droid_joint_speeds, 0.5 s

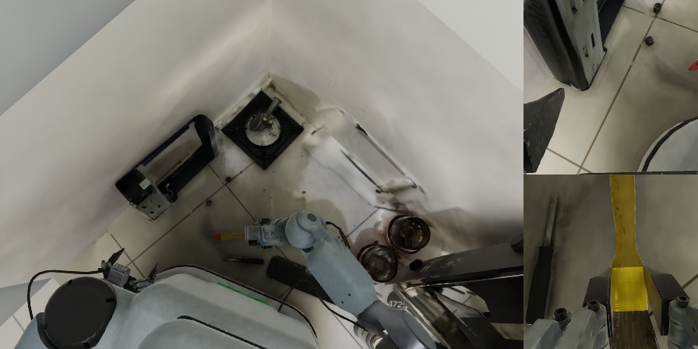R joints -45 63 -38 87 -22 -14 -55, 195 49 63, -22 45 -86, 89 45 1, 24. L joints 163 -71 -39 -125 -19 -19 -4, 34 297 266, 70 0 -71, 0 -100 0, 101. Camera 202 10 1358, 15 6 -99, 37 -93 0

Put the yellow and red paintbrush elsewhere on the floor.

[0.05, -0.17, 0.01, -0.27, 0.04, 0.51, 0.01, 1.00, 0.00, 0.00, 0.00, 0.00, 0.00, 0.00, 0.00, 0.00]
